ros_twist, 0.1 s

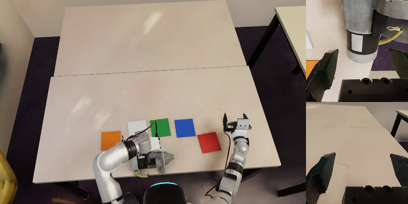R 429 -362 101, 99 -9 -11, -8 -100 3, 82. L 259 74 100, -7 8 -99, -99 -10 6, 76. Camera -18 41 1085, 48 -2 -88, -5 -100 0

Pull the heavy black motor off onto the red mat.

right_twist: {linear: {x: 0.000, y: 0.000, z: 0.000}, angular: {x: 0.00, y: 0.00, z: 0.00}}
right_gripper: {position: 0.082}
left_twist: {linear: {x: -0.005, y: -0.007, z: 0.003}, angular: {x: -0.02, y: 0.02, z: -0.04}}
left_gripper: {position: 0.076}
